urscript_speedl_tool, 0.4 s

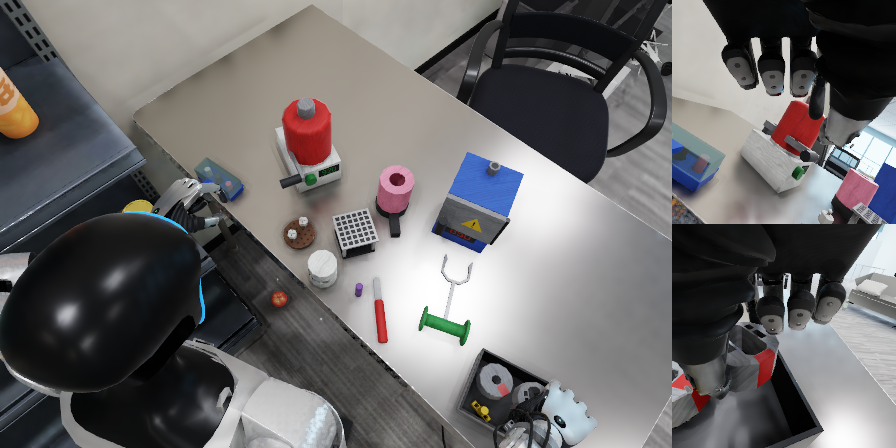R 302 711 49, -13 96 26, -89 0 -46, 50, tips 6 -71 140, 7 -140 137, 15 -88 86, 26 -92 78, 38 -100 70. L -194 643 355, 85 52 9, 14 -39 91, 19, tips 7 87 129, 6 122 129, 11 95 81, 26 99 78, 41 102 69. Camera 781, 0 89 45, 100 0 0

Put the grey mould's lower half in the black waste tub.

speedl(in_tool([0.010, -0.001, 0.036, 0.00, 0.00, 0.00]), a=5) # right
rq_move(152) # right
set_thumb([0.000, 0.000, 0.000]) # right
set_index([0.000, 0.000, 0.000]) # right
set_middle([0.000, 0.000, 0.000]) # right
set_ring([0.000, 0.000, 0.000]) # right
set_little([0.000, 0.000, 0.000]) # right
speedl(in_tool([0.000, 0.000, 0.000, 0.00, 0.00, 0.00]), a=5) # left
rq_move(195) # left
set_thumb([0.000, 0.000, 0.000]) # left
set_index([0.000, 0.000, 0.000]) # left
set_middle([0.000, 0.000, 0.000]) # left
set_ring([0.000, 0.000, 0.000]) # left
set_little([0.000, 0.000, 0.000]) # left
